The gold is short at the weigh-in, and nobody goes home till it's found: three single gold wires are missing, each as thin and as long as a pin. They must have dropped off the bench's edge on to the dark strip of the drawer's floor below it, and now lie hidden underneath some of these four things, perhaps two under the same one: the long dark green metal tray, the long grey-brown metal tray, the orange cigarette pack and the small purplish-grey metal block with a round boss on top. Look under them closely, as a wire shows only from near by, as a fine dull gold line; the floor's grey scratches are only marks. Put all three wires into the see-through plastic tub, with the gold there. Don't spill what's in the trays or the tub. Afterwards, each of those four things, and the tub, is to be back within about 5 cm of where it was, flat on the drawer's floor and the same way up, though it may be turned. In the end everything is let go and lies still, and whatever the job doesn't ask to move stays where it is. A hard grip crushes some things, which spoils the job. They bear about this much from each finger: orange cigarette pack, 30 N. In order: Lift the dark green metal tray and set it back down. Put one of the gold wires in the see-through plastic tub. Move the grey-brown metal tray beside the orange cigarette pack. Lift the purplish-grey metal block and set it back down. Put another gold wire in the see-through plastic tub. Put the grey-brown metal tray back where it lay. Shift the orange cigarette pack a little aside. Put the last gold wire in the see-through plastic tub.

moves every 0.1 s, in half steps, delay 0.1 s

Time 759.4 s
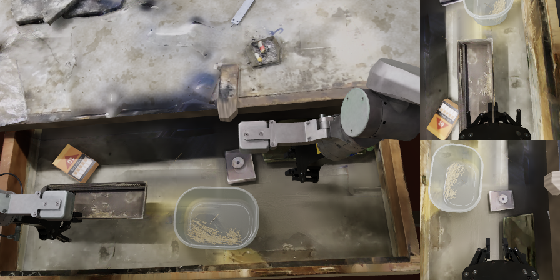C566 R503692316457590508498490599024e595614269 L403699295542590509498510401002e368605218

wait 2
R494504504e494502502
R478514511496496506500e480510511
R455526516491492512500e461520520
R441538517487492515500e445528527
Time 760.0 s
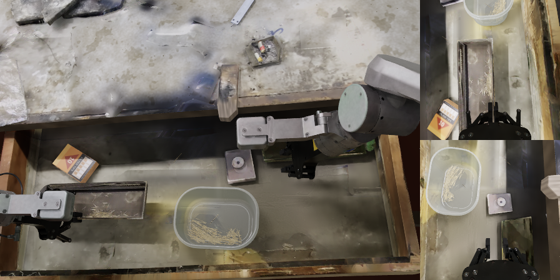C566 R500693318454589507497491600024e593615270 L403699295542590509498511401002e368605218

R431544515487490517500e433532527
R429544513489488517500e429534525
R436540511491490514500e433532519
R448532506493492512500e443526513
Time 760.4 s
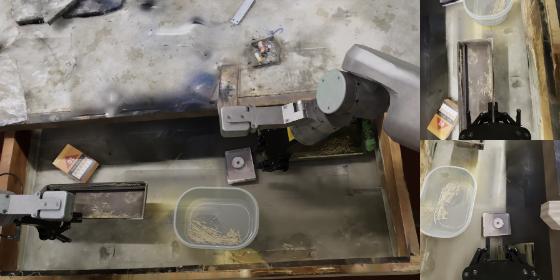C566 R487700322444583497490497599024e582620275 L403699295542590509498511401002e368605218

R466522500494494508500e462518508
R484514497e480510503
R496508496
R500506494
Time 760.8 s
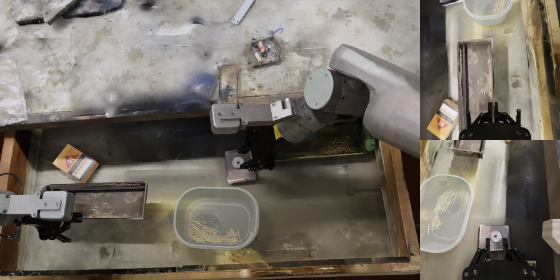C566 R481703323440580493488499599024e575623276 L403699295542590509498511401002e368605218

R500504494
R498504494
R500504496
R500504496
hold
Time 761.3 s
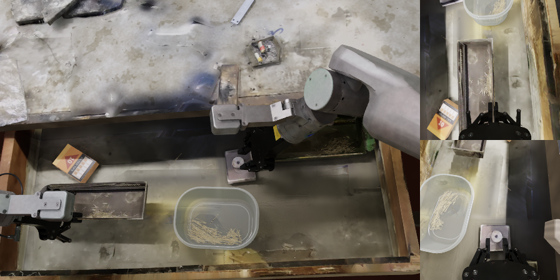C566 R481703323440580492487500599024e575623276 L403699295542590509498511401002e368605218

hold
hold
hold
R498500500500500498540 L500510498
R494500500500500498540 L500522496
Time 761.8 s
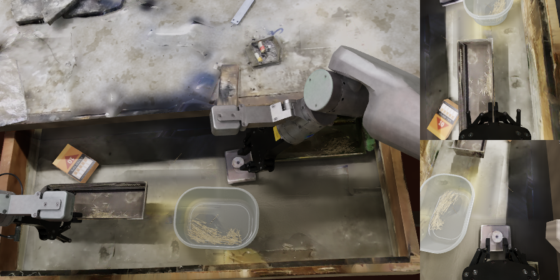C566 R481703322440580492487500599030e575623276 L403699295543590509498511401002e368605218

R492500500500500500534 L498530492
R494500502500500500516 L498530492
R494500502500500500506 L498530492
R492500500 L500530492
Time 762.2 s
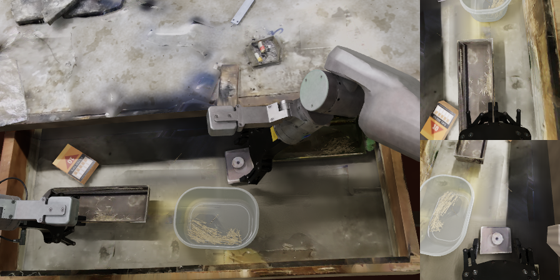C566 R480704322440580492487500599069e573623276 L403704294543590510498511401002e368605220

R492512498 L500526492
R494524498 L500520494
R494530498 L498514498
R494530500 L498512498
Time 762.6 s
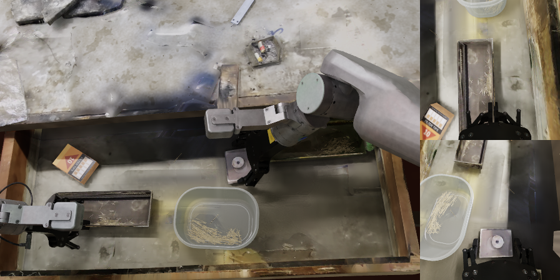C566 R479706322440580492487500599070e572625276 L404708294543590509498511401002e368606221

R496518500500500500460 L498508498498500500523
R498506500500500500460 L498504498498500500523
R500500500500502500460 L498502498498500500518
R500500500500502500460
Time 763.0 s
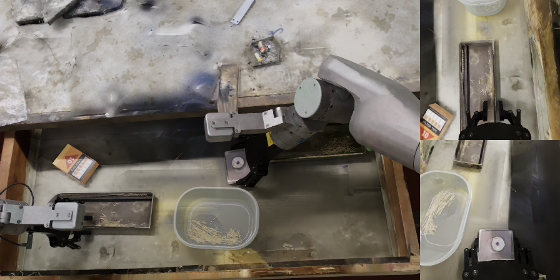C566 R478709322440580492487500599065e570626276 L403709294543590509498511401022e368606222

R500502500500500500460
hold
hold
R500478500 L500484500
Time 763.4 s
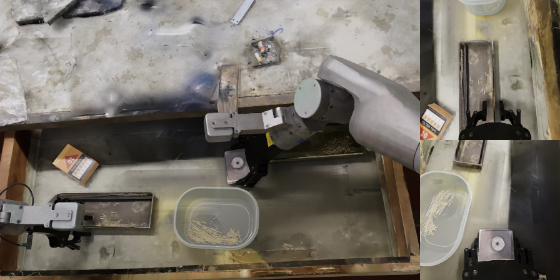C566 R478709322440580492487500599065e570626276 L403709293543590509498510401024e368606222

R500454500 L500468500
R520434499 L515452515
R540426498 L529448523
R564428491 L541442530
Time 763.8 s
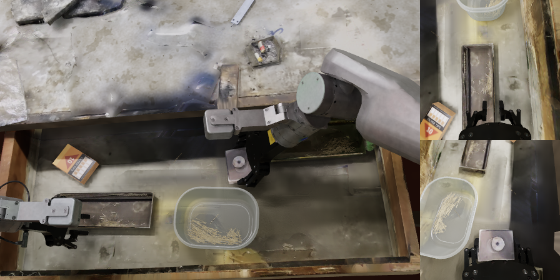C566 R481702320441580491486501599065e575622276 L405703294542590507498509400024e368606220

R573426483 L543438532
R581426476 L546434534
R583424474 L548434534
R583424474 L548434534
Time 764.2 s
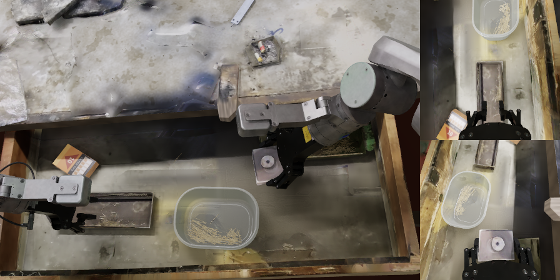C566 R495690315441580491486501599065e591615271 L413692299542590507499509400024e368605222

R583424474 L548434534
R551452488 L531458523
R518476503 L513482511
R498490504 L502496502
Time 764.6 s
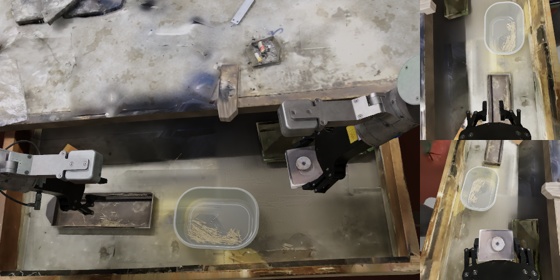C566 R508680310441580491487501599065e603609263 L420682304543590508498510401024e368605225

R496490502 L500496502
R496490502 L500496502
R496490504 L500496502
R498494504
hold
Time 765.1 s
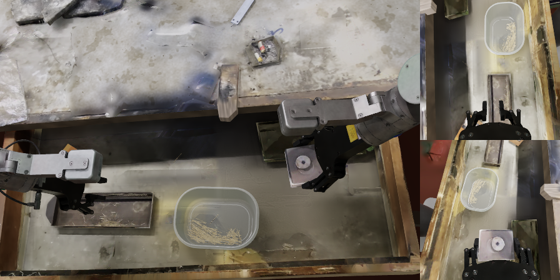C566 R508679311440580492487501599065e603609263 L420682304543590508498510401024e368605225

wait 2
L506500504e500500502
L523502511502496494500e500500508
L545504520503492486500e503500514
L561510525503490482500e503500522
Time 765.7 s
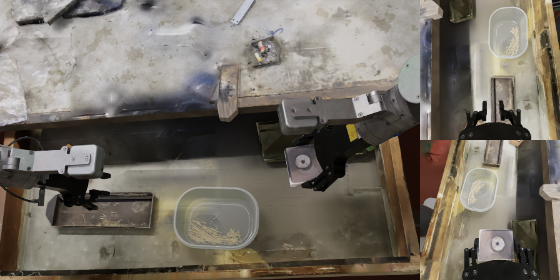C566 R508679311440580492487500599065e603609263 L423681306546588511501512401024e369605226

L574510535503486478500e505500532
L580510540503480476500e508500538
L576514545501474476500e510500542
L572518547497470478500e512500546
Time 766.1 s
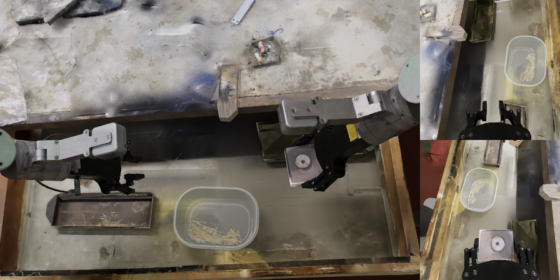C566 R508679311440580492487500599065e603609263 L439682314558579520516513402024e370605232

L564526545495468482500e514500549
L550538544493464486500e516500549
L534548537490462490500e518500547
L519556531488462497500e520500547
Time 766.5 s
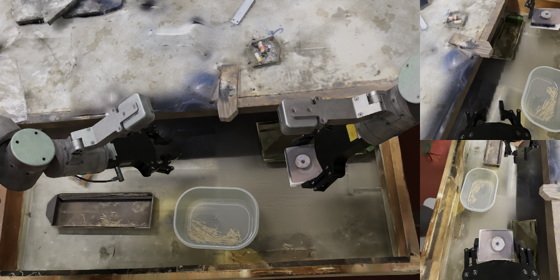C566 R508679311440580492487500599065e603609263 L451687324561571534543507410024e373605242

L505562522486462503500e520500545
L495564512486466507500e520498541
L486562505486470511500e520498537
L480558501487474513500e517500531
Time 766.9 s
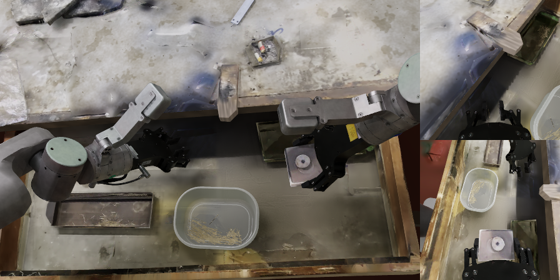C566 R508679311440580492487500599065e603609263 L451698329550575543566500424024e376605250

L480548497488478511500e515500525
L482538493492484510500e511500520
L486526493494492508500e507500512
L496510496e504500506
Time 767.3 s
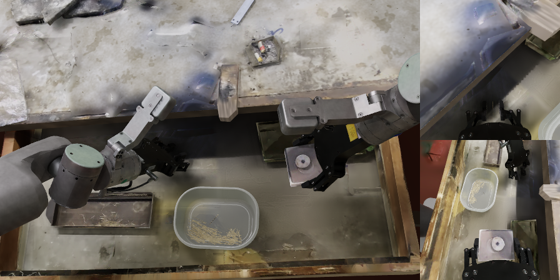C566 R508679311440580492487500599065e603609263 L448706329538581544576500435024e379605254

L498504500
L496504500
L496504500
L496504500
L496504500
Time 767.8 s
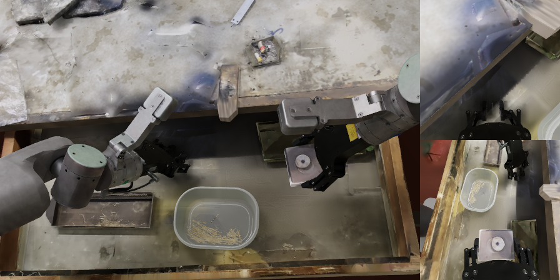C566 R508679311440580492487500599065e603609263 L448707329537582543576500435024e379605255

hold
hold
hold
L500504500500500500490
L500506498500500500490
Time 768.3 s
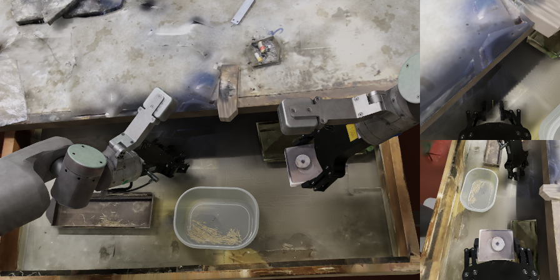C566 R508679311440580492487500599065e603609263 L447707329537582544576500435023e379605255

L500508496500500500493
L502508496
L502508496
L500506496e496512494
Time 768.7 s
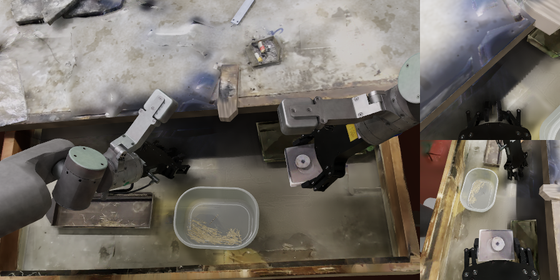C566 R508679311440580492487500599065e603609263 L448708329537582544576500435015e380605255

L500508498e496514494
L500508500
L500508500
L502504502
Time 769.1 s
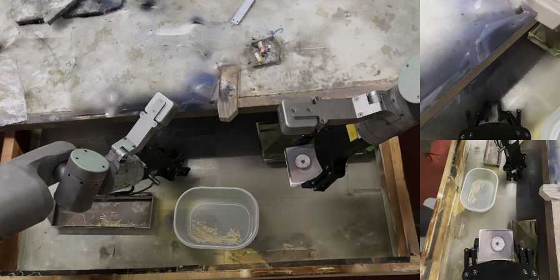C566 R508679311440580492487500599065e603609263 L447710328537582544576500435015e379607255

L500500500
L500500500
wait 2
L500504500
L500508500
L500508500500500500495
L500508496
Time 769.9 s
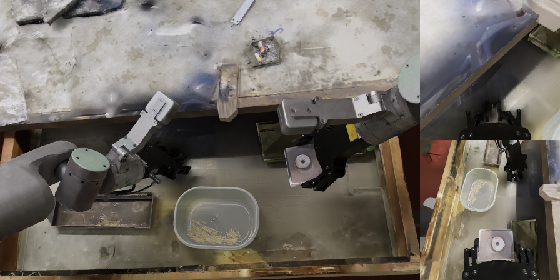C566 R508679311440580492487500599065e603609263 L448710329537582544576500435013e380607255

L498508496498500502495
L494508496
L494508496500500502493
L494508498500498500495
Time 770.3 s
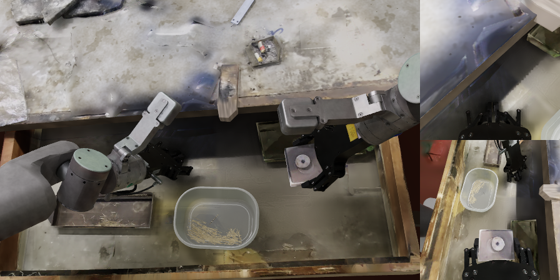C566 R508679311440580492487500599065e603609263 L448711329538582544576500435003e380608256

L496508498
L496508496
L496488494
L496470490
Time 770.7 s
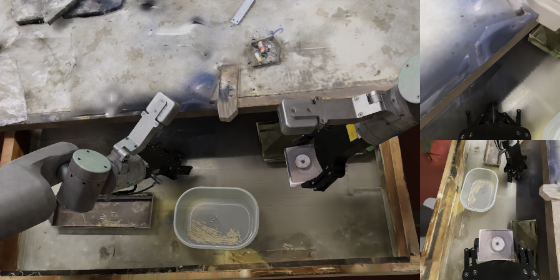C566 R508679311440580492487500599065e603609263 L448711329537582544576500435001e379607255

L509440474
L520420457
L528412447
L528410447
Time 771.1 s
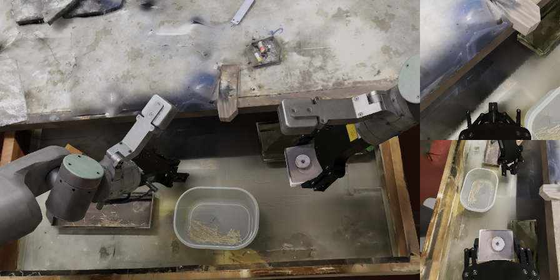C566 R508679311440580492487500599065e603609263 L449701321536583543577500436001e376605248

L519442471
L512474495
L502492504
L504494502
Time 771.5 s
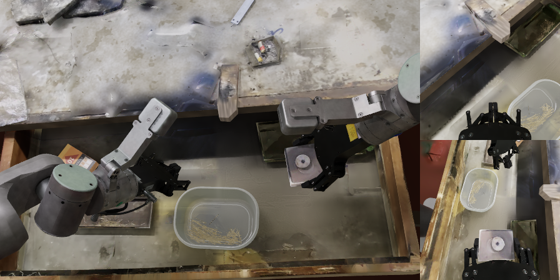C566 R508679311440580492487500599065e603609263 L451692316537582544576500436001e373603241

L504494502
L504494502
L502494504
L502496502
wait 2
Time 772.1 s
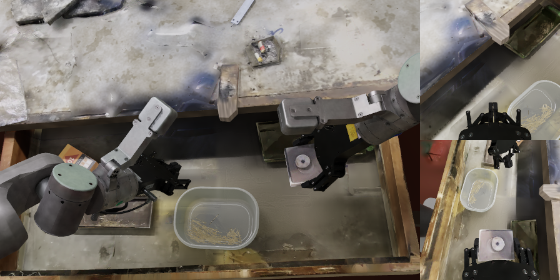C566 R508679311440580492487500599065e603609263 L452692316537582544576500435001e373603242

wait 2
L512502495e504498510
L543504482496502502500e514498533
L576510457490504506500e527496559
L593516430486506509500e539498576
L588520412485508513500e545498576
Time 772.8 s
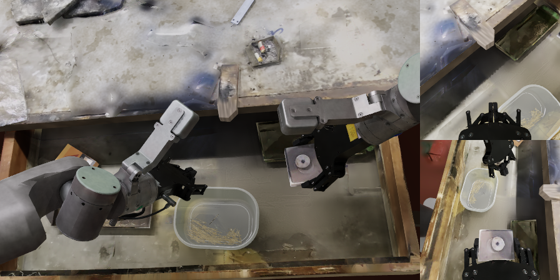C566 R508679311440580492487500599065e603609263 L461692311534584541577500436001e376602249

L568518415487510513500e543502566
L545512438490508508500e530502543
L519506471496504504500e515502519
L506504492
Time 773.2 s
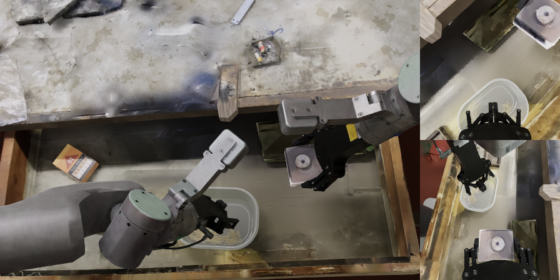C566 R508679311440580492487500599065e603609263 L472695298530590533574500433001e383602260

hold
L500504498
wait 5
L500512500
L500524500
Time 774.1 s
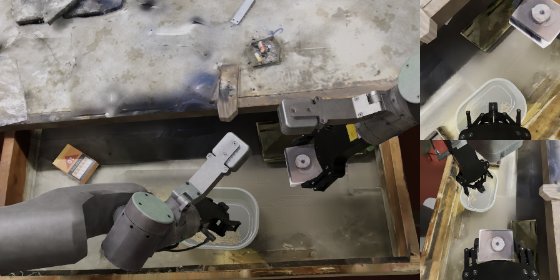C566 R508679311440580492487500599065e603609263 L473695297530590533574500433001e384603261

L500532496
L500532496
L500530496
L500530498
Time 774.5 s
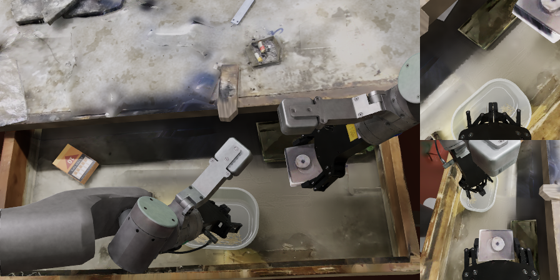C566 R508679311440580492487500599065e603609263 L473701298529590533574501433001e385605262

L500532498
L498532498
L498518496498500500514
L500506496498500500511
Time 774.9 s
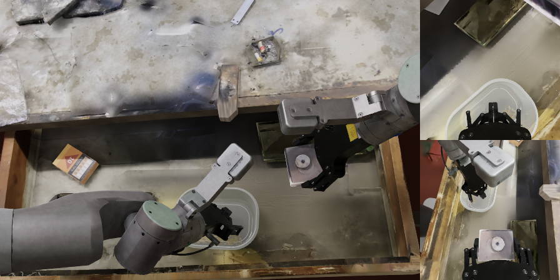C566 R508679311440580492487500599065e603609263 L473706298529590533574501433002e386607264

L502500500500500500508
L500500500
hold
hold
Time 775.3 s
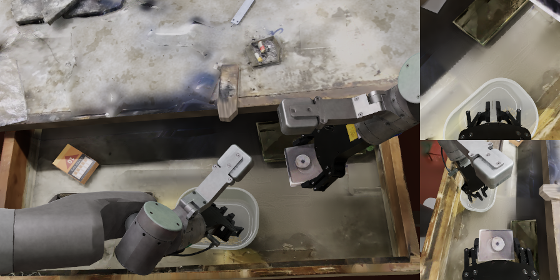C566 R508679311440580492487500599065e603609263 L473707297529590533574500433011e386607263

L500470500
L500440500
L504422506
L502422508
L478418507502500498513
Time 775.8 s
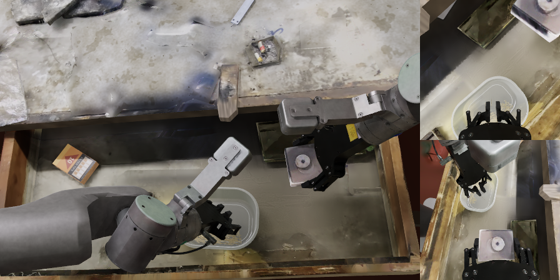C566 R508679311440580492487500599065e603609263 L472697296529590532574500433011e383603260

L454412506502500498513
L436410505504500498509
L428408505
L454442508
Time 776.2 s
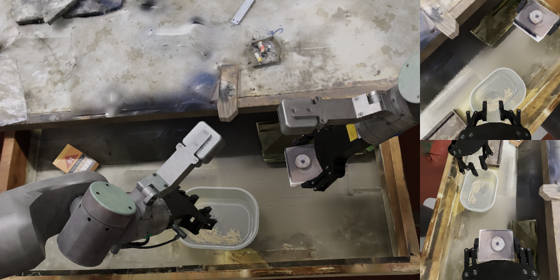C566 R508679311440580492487500599065e603609263 L462681295530591530573499432023e375599247

L486474511
L502494500
hold
hold
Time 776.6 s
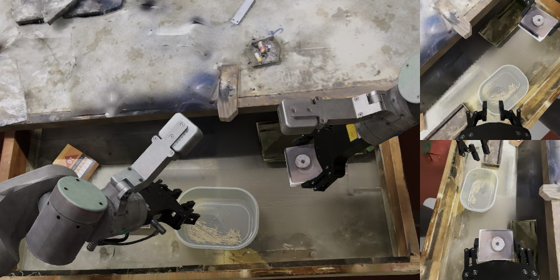C566 R508679311440580492487500599065e603609263 L459676296530590532574500432023e372599239

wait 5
L500500502e500500502
L502500508502500498500e500502498
L505498516504500494500e498506494
L505498522506500490500e495510486
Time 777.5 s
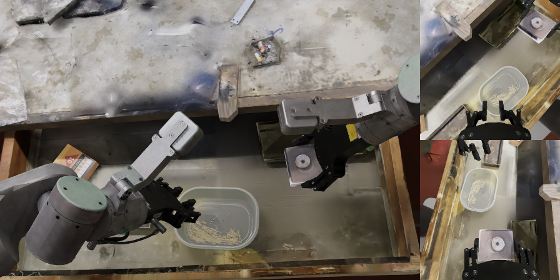C566 R508679311440580492487500599065e603609263 L459675298531589533573500432023e372600238

L501496528507502486500e493512478
L497496530509504486500e491514474
L491498530511506487500e491516472
L489500527511508487500e493516470
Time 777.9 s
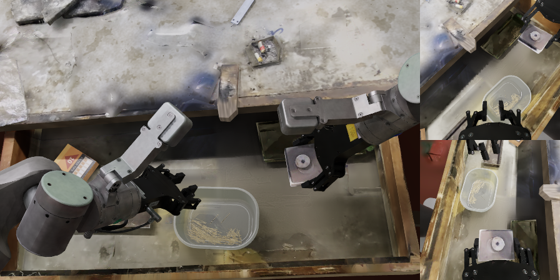C566 R508679311440580492487500599065e603609263 L460674303540583538571498429023e370602234

L481502523510510490500e492514466
L473506517510512494500e492512464
L462512510510514498500e494510460
L456520496508518502500e494506458
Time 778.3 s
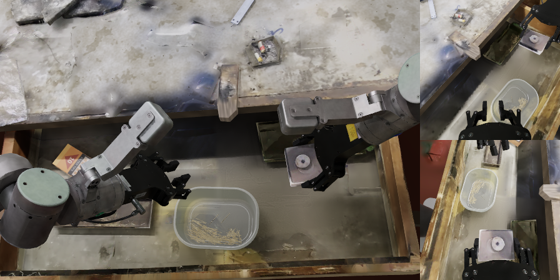C566 R508679311440580492487500599065e603609263 L456674308549577541563501422023e369604227

L447528486504520506500e496504460
L439534479500520510500e496502462
L433538471499518514500e498500462
L428540463495518516500e498496464
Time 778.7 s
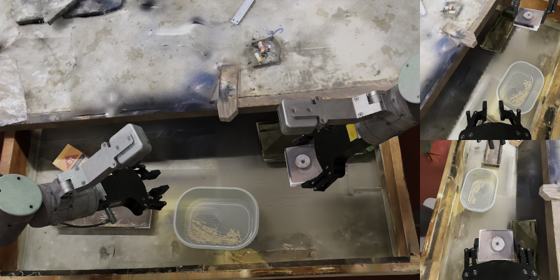C566 R508679311440580492487500599065e603609263 L446679304551578536550507414023e368605219

L428540457493518518500e501494468
L428538457491516518500e501494472
L436534457489514517500e501494476
L442528463491510514500e501494480
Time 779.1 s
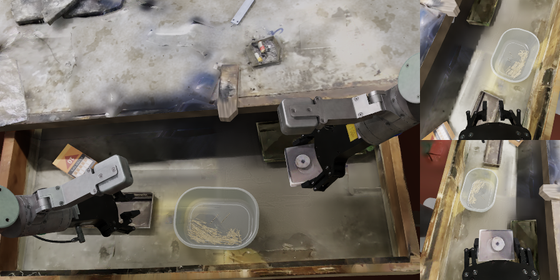C566 R508679311440580492487500599065e603609263 L432686296545586525537508407023e368604213

L457522470492508510500e501494484
L473514481494504506500e500496492
L488506493e500498496
L496502498
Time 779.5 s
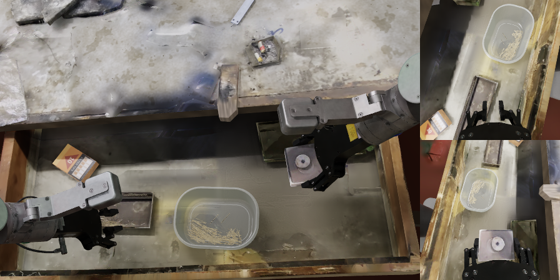C566 R508679311440580492487500599065e603609263 L425689291540589520532507405023e368604211

L496502498
L498502498
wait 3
L494504502500502500500e500500502
L482512509502508500500e500498508
L467520518504514500500e499498514
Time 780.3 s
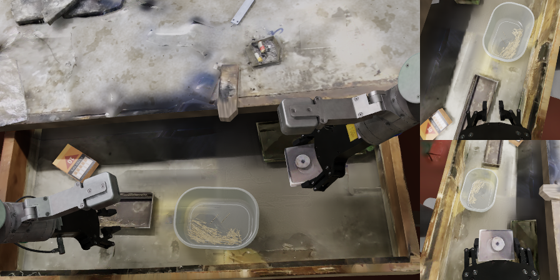C566 R508679311440580492487500599065e603609263 L424690292540590519530507405023e368604211

L451530520504518500500e499498520
L441536517504522502500e499500524
L434542509502526504500e499502526
L434542499500526504500e499504526
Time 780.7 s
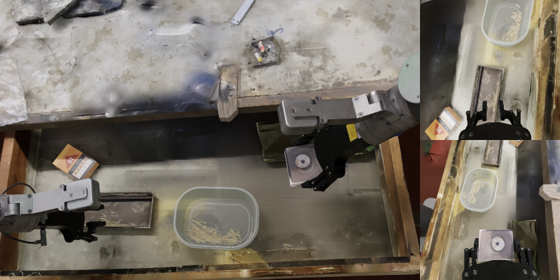C566 R508679311440580492487500599065e603609263 L414695295543589516515511402023e368603215

L438538493498524504500e501504522
L449532488498518502500e501504516
L468520491498512502500e500502510
L486510495e500502504
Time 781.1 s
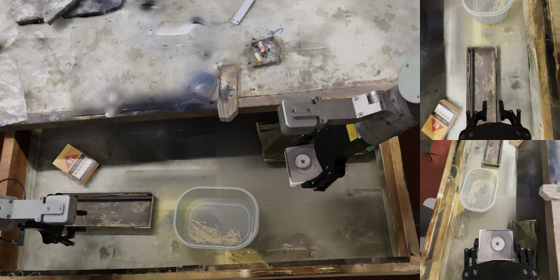C566 R508679311440580492487500599065e603609263 L403702294543590509499511401023e368604219

hold
hold
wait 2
R490510508e490506508
R465536528e463520530
